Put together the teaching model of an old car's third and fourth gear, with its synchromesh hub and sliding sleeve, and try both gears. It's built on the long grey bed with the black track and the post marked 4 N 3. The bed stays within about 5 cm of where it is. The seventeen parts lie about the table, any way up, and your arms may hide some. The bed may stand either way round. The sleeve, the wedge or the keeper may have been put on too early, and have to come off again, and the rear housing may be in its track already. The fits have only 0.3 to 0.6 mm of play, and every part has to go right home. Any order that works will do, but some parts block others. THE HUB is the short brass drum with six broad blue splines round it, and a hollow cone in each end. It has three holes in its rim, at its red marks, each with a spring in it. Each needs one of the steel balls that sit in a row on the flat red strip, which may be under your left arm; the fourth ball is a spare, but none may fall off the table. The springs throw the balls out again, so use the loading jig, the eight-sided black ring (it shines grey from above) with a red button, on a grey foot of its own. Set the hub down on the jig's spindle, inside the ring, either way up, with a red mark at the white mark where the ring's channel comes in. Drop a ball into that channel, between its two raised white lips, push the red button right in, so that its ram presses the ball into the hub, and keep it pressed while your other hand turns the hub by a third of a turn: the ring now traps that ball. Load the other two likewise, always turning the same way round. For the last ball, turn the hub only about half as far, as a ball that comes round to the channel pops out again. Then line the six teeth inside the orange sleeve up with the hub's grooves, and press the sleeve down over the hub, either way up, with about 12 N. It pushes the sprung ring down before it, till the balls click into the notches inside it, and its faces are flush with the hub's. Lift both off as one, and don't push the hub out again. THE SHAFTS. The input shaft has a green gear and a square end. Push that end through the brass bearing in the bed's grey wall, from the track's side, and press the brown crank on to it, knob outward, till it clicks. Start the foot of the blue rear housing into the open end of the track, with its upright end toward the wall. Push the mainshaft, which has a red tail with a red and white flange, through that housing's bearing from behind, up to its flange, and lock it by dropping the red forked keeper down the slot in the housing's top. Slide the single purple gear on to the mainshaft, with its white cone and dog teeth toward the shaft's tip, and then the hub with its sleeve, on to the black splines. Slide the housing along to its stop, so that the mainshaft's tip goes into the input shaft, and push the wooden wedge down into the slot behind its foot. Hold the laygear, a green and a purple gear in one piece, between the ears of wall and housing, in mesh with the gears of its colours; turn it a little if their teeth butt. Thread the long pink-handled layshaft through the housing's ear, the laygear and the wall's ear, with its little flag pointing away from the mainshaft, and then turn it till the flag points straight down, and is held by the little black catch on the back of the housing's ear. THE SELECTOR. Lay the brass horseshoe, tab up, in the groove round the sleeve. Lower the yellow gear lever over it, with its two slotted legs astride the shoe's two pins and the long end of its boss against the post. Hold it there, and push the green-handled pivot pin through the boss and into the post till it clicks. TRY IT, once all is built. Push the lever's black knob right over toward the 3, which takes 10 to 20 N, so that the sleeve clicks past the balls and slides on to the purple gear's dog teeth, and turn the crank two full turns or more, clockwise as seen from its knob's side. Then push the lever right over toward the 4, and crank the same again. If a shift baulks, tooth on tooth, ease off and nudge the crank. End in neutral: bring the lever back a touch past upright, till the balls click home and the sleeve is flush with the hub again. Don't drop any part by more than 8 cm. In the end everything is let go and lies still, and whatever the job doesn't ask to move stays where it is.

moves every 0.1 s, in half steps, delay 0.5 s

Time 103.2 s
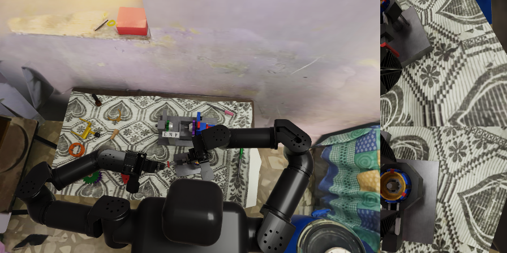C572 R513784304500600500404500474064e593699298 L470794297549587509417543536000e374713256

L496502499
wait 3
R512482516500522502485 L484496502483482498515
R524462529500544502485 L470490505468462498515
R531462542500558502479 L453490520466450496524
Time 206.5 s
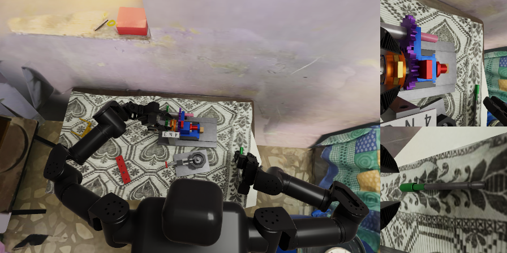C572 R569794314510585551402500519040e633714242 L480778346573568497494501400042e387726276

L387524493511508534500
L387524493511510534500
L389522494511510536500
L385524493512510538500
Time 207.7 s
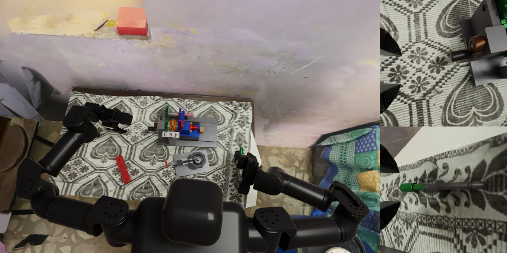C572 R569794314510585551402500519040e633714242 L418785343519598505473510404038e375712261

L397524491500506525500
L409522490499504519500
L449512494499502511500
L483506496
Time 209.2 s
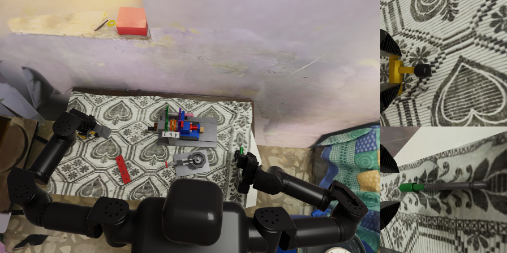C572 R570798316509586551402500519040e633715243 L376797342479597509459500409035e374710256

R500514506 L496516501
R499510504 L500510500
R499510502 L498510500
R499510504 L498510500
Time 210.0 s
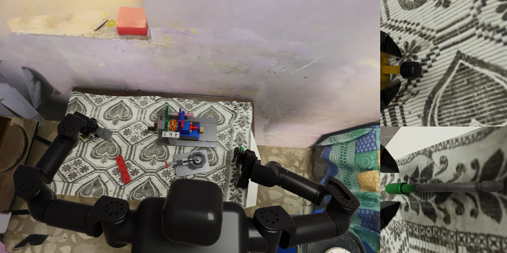C572 R571805321510586549402500519040e631720247 L374805342479597509459500409034e375713258

R500502498500500500470 L500500500500500500475
R503504497498500500485 L500500500500500500489
R501504498498500500485 L500500500500500500489
R501504498498500499485 L500500500500500500489
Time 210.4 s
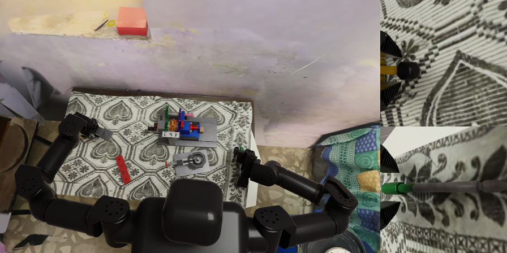C572 R571807322509586550402500518031e631720247 L374807342479597509459500409025e375714259

R501504498
R501504498
R501504498
R501504498
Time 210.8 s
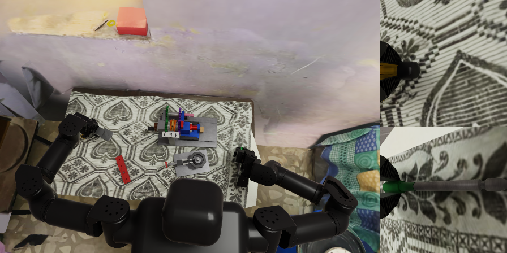C572 R571807322509586550402499518017e631720247 L374807342479597509459499409012e375714259

R501504498
R501504498
R501504498
R501504498
R501504498
R501504498
R501504498
R501504498
R501504498
R500482500 L502478500
R499462502500500502490 L504456501
R485432516506500507490 L508432508
R475416525507498511490 L514422513504500499490
R459406541508496515490 L527404518508500492490
R449402552509498518490 L536390522509498485490
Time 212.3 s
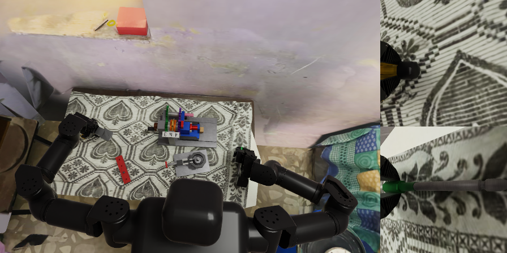C572 R571807321510587548402501519017e631720247 L374807342479597508459499409012e375713258

R434408566512498524490 L545386532511498479490
R427418570510496524490 L553392538515498476490
R422432575509496527490 L562400542516496473490
R419440580511496526490 L569406545515496469490
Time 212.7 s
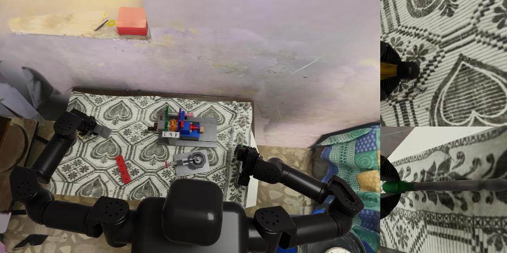C572 R567793324504587549402494518017e631716248 L377793342481598509459500409012e374710256

R416452578509498527490 L578416547514496466490
R415456581507498527490e459540558 L584422547514498464490
R415464581507498527490e454542557 L592430545513498462490
R413472581507496529490 L595436542510498458490
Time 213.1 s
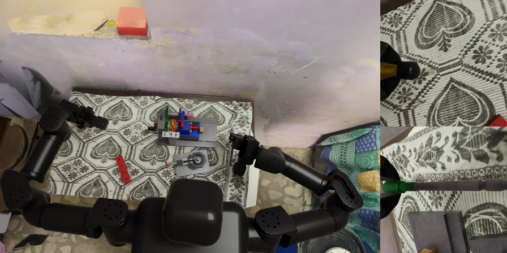C572 R553778337488584554404477515017e629717255 L388773348498599516463514408012e373706255

R413480579505496530490 L601448535506500457490
R415478583505498528490 L604454530503502456490
R413482581503496528490 L609462516497502453490e516534531
R413486581503496528490 L611470507490502453490e518540531
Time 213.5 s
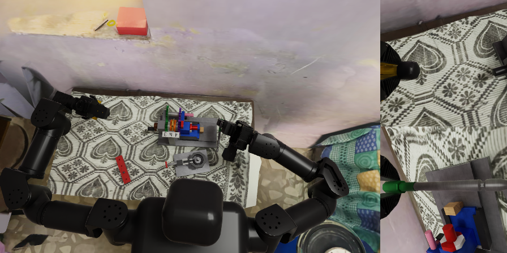C572 R536771352472578557410459512017e621723267 L406758357523594524470530409012e374706259

R415494581503496528490 L614484492482504451490
R413498581503496530490 L614488486480504451490
R429500569502496526490 L610494477476504452490
R442502558501496520490 L609500467470504456490
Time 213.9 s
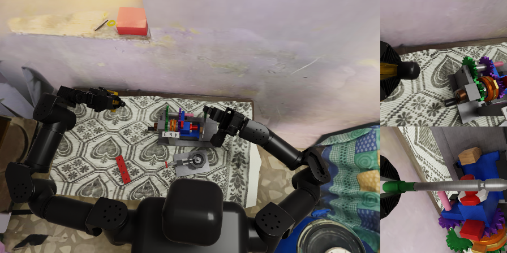C572 R518768367455569557420441508017e610729278 L428748362552582525481540410012e376709264

R453502551501496520490 L607508459467504457490
R456502546501496520490 L608512453466504455490
R478502528500500510490 L590520457468502463490
R495496512 L577526462472502470490e520554499
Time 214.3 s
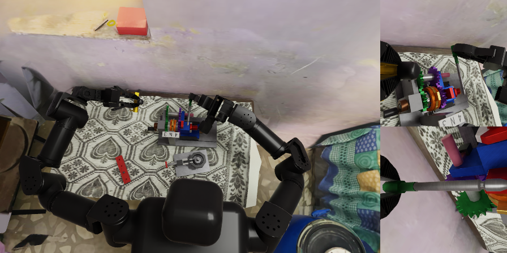C572 R500769382440557556433426504017e596732287 L451746359578561512491531405012e380717269

R499490504 L561526472480502476490e523550501
R499490502 L552526479485500481490
R497490503 L527514491494500491490
R497490503 L509504496
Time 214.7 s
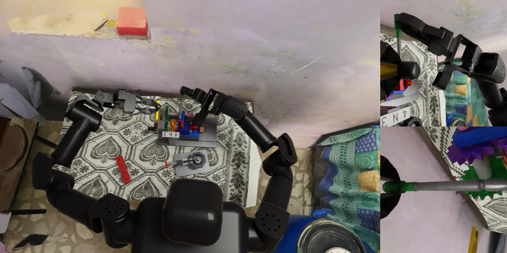C572 R493771390433551554442419503017e588733292 L472748351593536499495510401012e383725271

R499492502 L500496502
R498496500 L500496502
L500494502
L500494502
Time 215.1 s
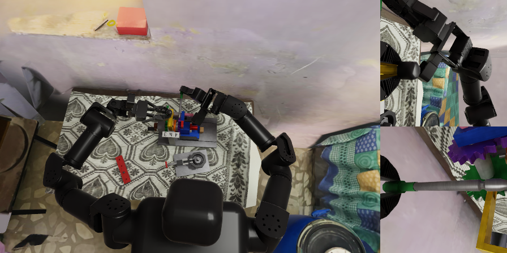C572 R493770390433551555441419503017e587733292 L482753347597524495495500400012e386732271

L500496502
L500496500
hold
hold
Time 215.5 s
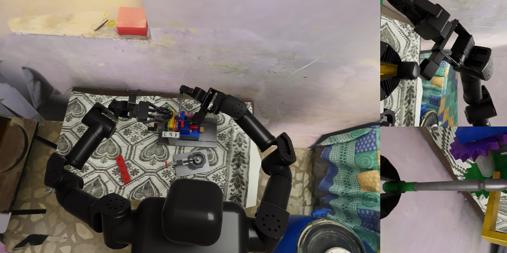C572 R493770390433550555442419503017e587733292 L482753347597524495495500400012e387733271

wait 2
L498516499
L498532499501502498490
L498540499
L499536496
L499528496
L499526494
L501518496
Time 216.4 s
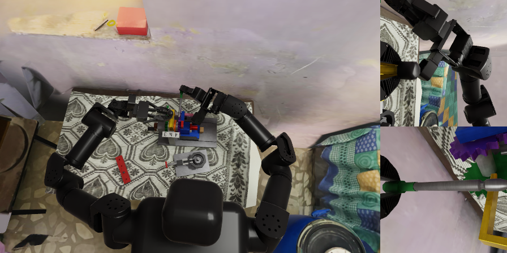C572 R493769390433550555442419503017e587733292 L482754347597523495494502400012e387733271

L499518496
L501518496
L499518496
L500516498
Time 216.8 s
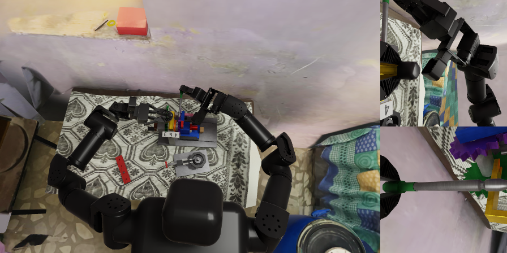C572 R493769390433550555442419503017e587733292 L482759346597522495494502400012e388736271

L500518500
L500520500
L500514500
L500510500
